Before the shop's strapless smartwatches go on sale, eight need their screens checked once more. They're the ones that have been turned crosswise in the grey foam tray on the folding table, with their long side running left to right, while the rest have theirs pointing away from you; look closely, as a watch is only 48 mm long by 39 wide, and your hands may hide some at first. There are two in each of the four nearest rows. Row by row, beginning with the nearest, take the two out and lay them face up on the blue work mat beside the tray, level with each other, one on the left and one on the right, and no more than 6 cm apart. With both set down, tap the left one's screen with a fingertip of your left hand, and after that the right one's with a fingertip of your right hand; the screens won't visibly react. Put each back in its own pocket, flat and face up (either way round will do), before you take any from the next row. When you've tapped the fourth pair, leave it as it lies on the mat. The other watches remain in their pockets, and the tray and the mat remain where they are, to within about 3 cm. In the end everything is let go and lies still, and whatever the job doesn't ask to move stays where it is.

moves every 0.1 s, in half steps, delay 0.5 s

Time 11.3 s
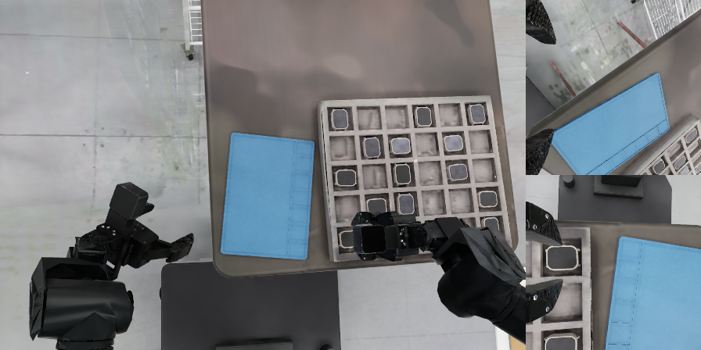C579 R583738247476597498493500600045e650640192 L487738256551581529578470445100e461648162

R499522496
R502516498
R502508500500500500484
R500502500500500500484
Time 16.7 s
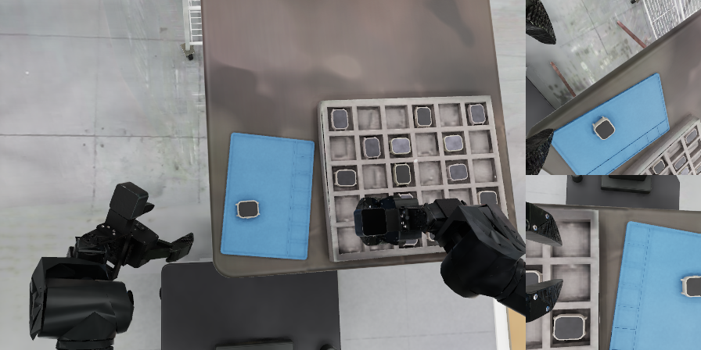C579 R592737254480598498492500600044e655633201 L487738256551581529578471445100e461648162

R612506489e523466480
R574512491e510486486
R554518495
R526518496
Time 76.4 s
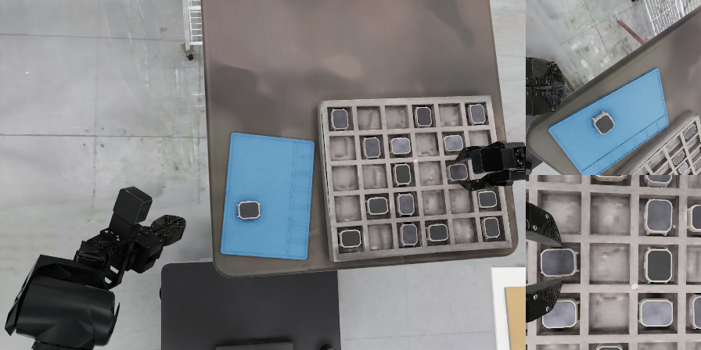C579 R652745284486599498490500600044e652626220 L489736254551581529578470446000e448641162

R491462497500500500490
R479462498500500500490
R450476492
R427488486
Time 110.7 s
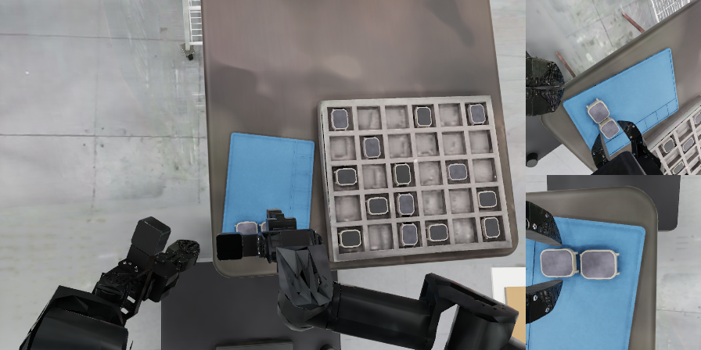C579 R538750250503599510493490599045e599653208 L500735242550582529579471446000e450639153

R501484504492500522500 L518532499
R507494505 L508508501
R494496499 L501498504
hold
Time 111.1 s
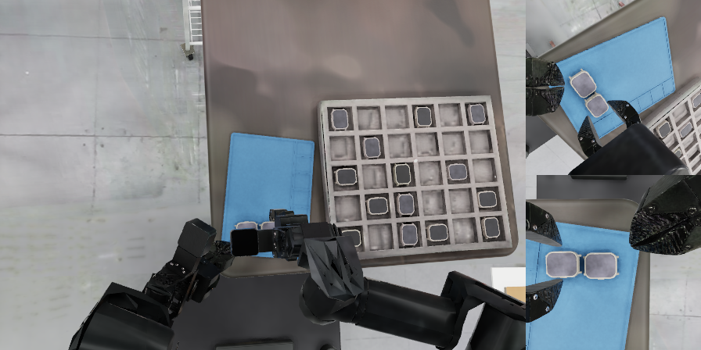C579 R538745250485599502493497600045e608653207 L517736242551581529578470445000e457643153

hold
hold
hold
L510510521
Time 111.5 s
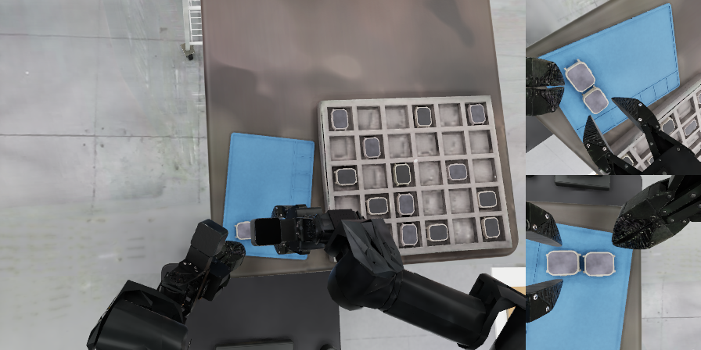C579 R538743250476597498493500600045e615653206 L520740241551581528578470446000e460645155

L517522540
L522526543
L521526537
L514520520
L507512507
L502510498
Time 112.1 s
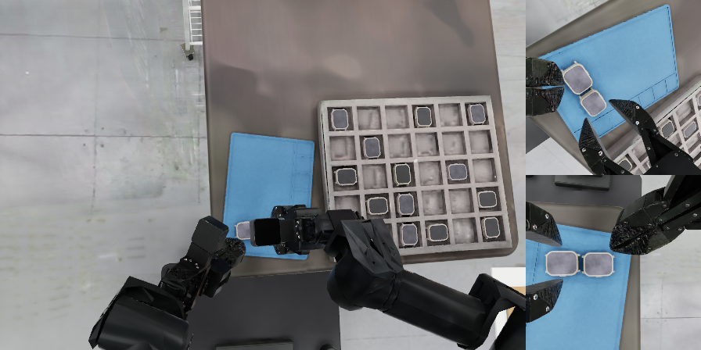C579 R538743250476597498493500600045e615653206 L521742245550581529579470446000e461647157

L502510498
R500508514 L502508498
R501516528 L502506498
R504524532 L502488498
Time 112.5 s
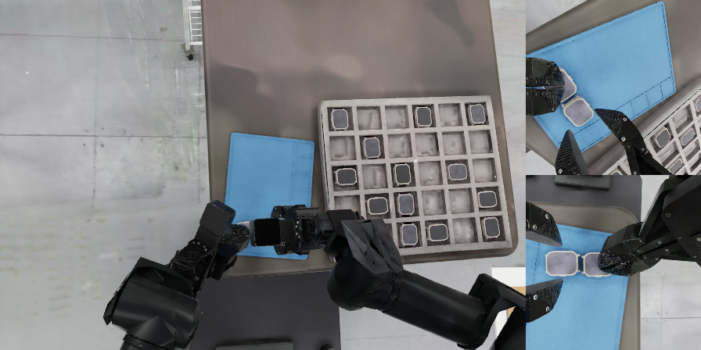C579 R538743250476597498493500600045e615653206 L523746250550581529579471446000e464650163

R503528530e488494524 L502472498
R503522516e493494519 L483452493500500500540
R506512509 L455446487500500502540
R500510498 L424440483500500502540
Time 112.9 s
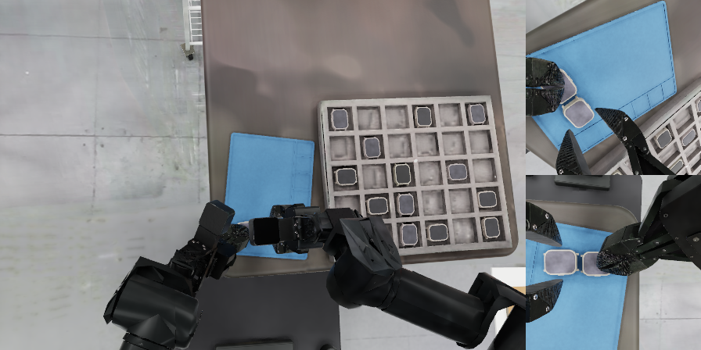C579 R538744252476597498492500600045e614652207 L523747250551581529578470445000e464650163

R500512498 L407434478500500500540
R500508498 L392450476500500502540
R500506498 L394466476498500502540
R499488496 L406490476498500502538
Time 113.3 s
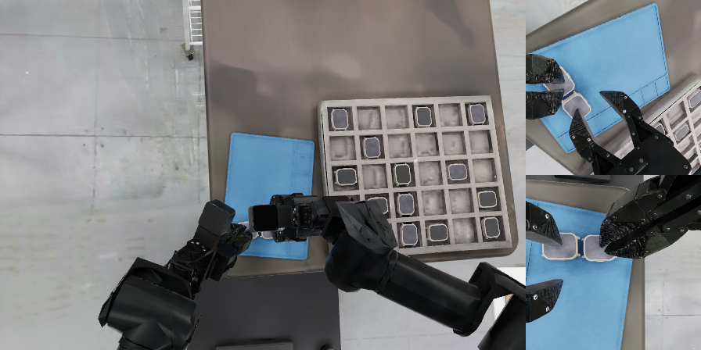C579 R538748256476597498493500600045e612652210 L520738249550581529579471445024e460647160

R499472496 L417502480500500502526
R510454490500500500535 L441514478496500501515
R520444486500500500536e544490507 L461516484496500501506
R530436476500500502528e557486502 L483508493
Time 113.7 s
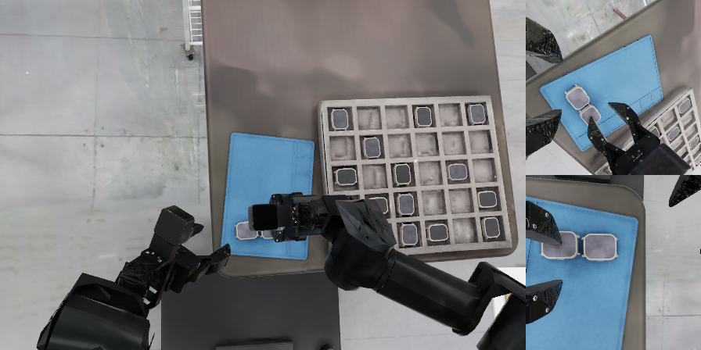C579 R538749257476597498493500600046e613651210 L501727245551581529578470445073e450639154

R537428469502500502511 L493504493
R535426468 L499502496
R526426465 L499502496
R519458478 L499502496
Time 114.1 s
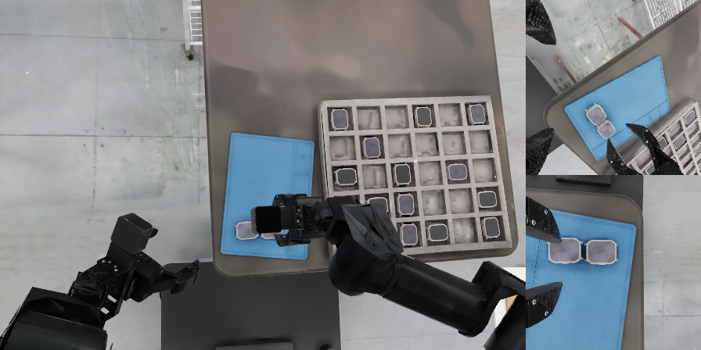C579 R541741254477597498493501600070e618650210 L489728243551581529578471445100e444634152

R512490490
R509502492
R503502495
hold
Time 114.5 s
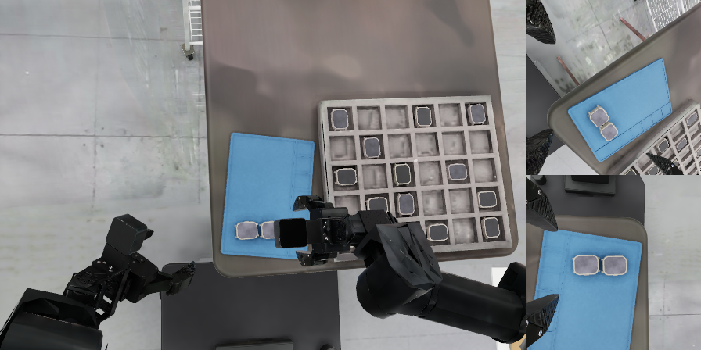C579 R548726248477597498494501600080e628648210 L488728243551581529578471445100e444634152

hold
hold
hold
hold
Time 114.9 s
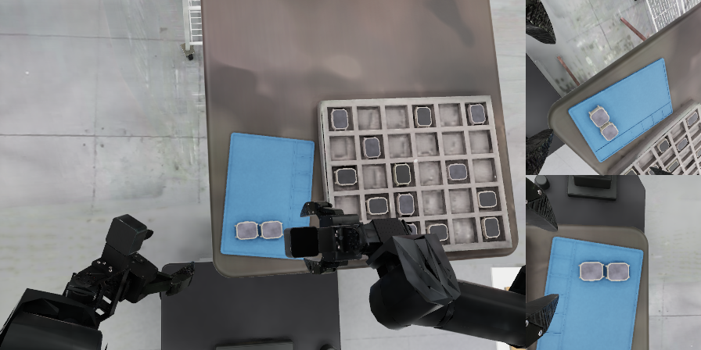C579 R550725247476597498493500600080e631647209 L488728243551581529578471445100e444633152

hold
hold
hold
hold
